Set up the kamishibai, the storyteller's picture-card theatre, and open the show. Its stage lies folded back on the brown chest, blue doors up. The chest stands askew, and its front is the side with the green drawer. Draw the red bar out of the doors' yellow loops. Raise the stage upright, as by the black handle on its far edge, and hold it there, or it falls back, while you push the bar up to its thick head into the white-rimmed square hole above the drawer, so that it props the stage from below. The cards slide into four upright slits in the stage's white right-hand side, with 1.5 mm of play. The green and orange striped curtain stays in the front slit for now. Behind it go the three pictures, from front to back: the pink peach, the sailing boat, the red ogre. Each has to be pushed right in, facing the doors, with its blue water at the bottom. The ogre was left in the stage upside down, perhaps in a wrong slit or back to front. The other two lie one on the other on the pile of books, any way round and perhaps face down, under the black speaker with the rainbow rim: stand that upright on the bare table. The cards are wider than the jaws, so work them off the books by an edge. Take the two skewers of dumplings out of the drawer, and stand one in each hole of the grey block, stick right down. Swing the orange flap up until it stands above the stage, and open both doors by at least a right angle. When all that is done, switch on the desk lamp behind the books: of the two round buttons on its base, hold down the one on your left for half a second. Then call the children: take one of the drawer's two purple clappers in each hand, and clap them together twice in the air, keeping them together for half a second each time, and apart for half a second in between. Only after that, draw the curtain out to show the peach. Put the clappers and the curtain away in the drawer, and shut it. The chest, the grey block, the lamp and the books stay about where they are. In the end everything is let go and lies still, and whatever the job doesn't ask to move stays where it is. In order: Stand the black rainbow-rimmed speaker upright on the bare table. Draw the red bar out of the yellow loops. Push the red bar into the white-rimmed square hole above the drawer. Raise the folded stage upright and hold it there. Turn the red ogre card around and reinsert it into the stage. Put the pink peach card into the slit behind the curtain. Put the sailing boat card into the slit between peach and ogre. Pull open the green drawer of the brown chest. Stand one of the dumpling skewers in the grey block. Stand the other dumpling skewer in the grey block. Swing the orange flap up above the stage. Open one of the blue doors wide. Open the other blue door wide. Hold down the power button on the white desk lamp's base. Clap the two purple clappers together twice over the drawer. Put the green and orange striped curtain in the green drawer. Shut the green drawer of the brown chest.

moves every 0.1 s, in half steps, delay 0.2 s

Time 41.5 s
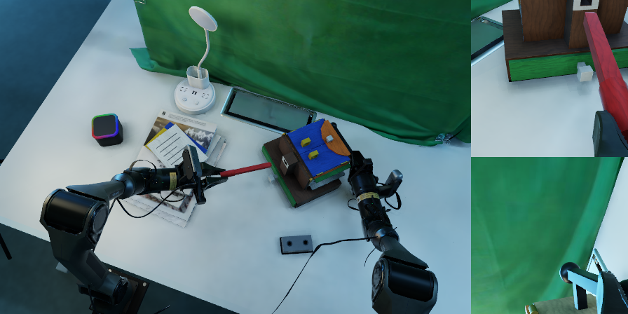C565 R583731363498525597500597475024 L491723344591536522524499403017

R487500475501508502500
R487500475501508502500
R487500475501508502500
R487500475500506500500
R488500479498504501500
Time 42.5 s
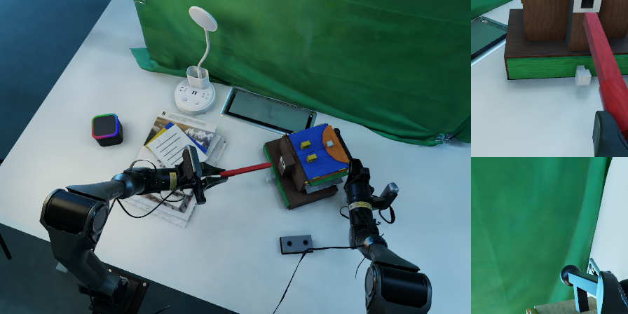C565 R582731357511525596496597475024 L491723344591536522524499403017

R488500491
R491500493
R491500493
R492500495
R492500496
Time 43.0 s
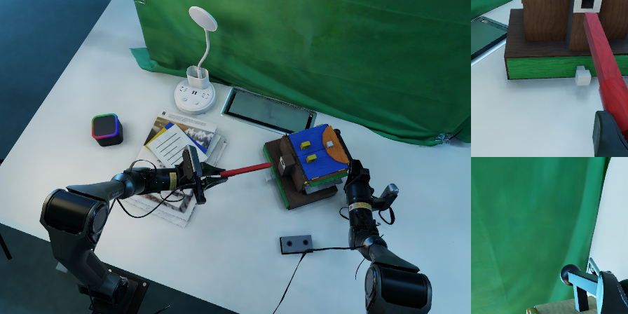C565 R582731356511525596495597475024 L491723344591536522524499403017

R492500496
R493494498501494496500
R494488502501490491500
R499470504501484478500
R503452508500478466500
R501434508500476453500
R499420509502476446500
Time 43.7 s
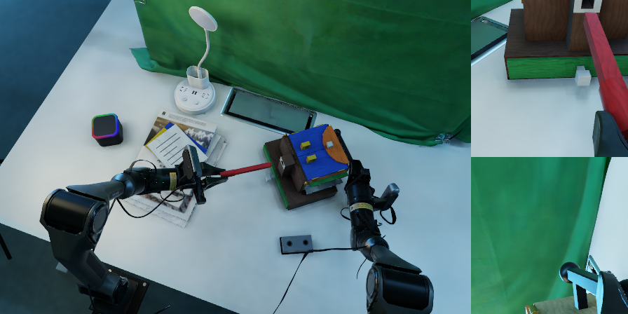C565 R582730356509526596499597474024 L491723344591536522524499403017

R498416507502478442500
R493414505504480439500
R486414503504480439500 L502500499
R481416500504480439500 L504498501500498500490
R476418498504480439500 L510498498500496500490
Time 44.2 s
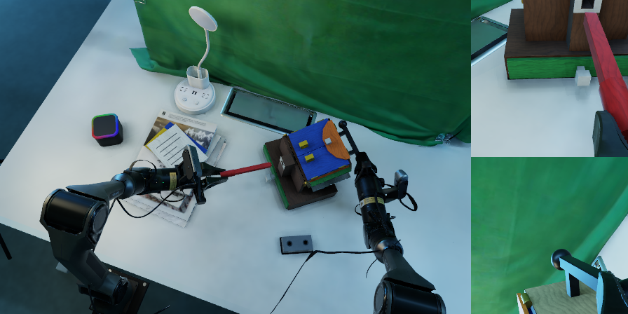C565 R583717356504524597530592476024 L491723344591536522524499403017

R471420498504482439500 L516500496500492500490
R466424495504482439500 L522500496500490500490
R462428495504482439500 L524500496500490500490
R457432492504482439500 L524500496499490498490
R452434492504484439500 L522500496499490498490
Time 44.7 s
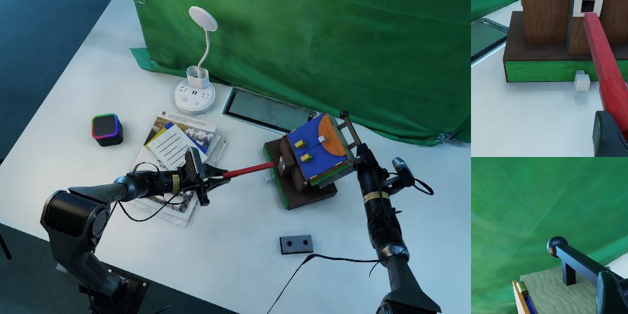C565 R579703355502521598562577482024 L493723343590536524527499404017

R447438489503484437500 L518500498500492500490
R445444488503484437500 L513500500
R442450487504484439500 L508502499
R440454488502486442500 L504502499
R440460488503486444500 L504502499
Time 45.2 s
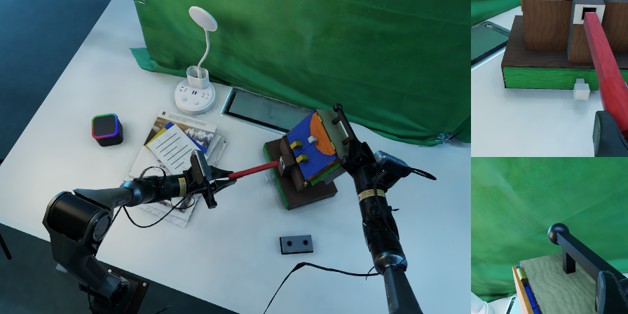C565 R571690353499519598586550491024 L496723342589535529531499405017

R445468488503488448500
R452476490501490457500
R459482492502492463500
R464488494502492470500
R469492496501492474500
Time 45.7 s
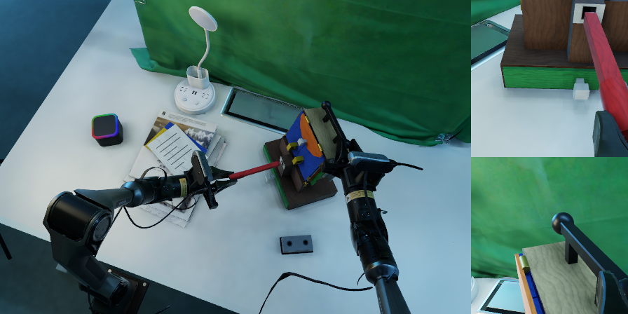C565 R561683350498518598597523498024 L497723342589536529531499405017

R473492497502494476500
R473494497501494478500
R478496499500494483500
R480498499500496483500
R478498497500496483500
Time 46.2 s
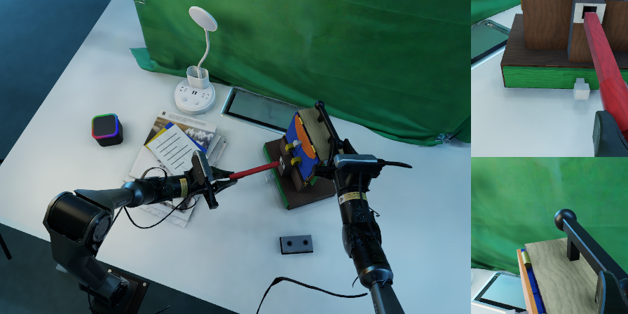C565 R557681349497516599599511501024 L497723342589536529532499405017

R478498497500496483500
R485500499498496488500
R488502502499496492500
R491502503498496494500
R491502503498496494500
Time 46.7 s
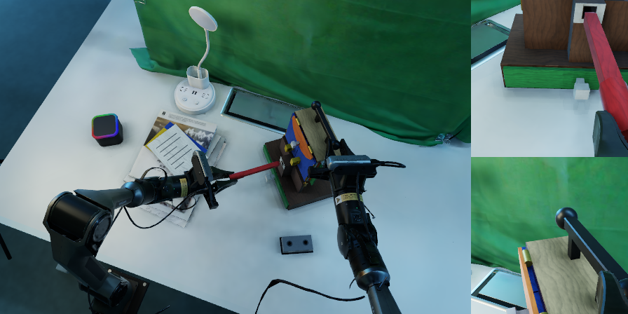C565 R554681348497516599600505502024 L497723342589536529532499405017

R491502503498496494500
R492502503498496494500
R492502503
R494502502
R496502501
R496504501
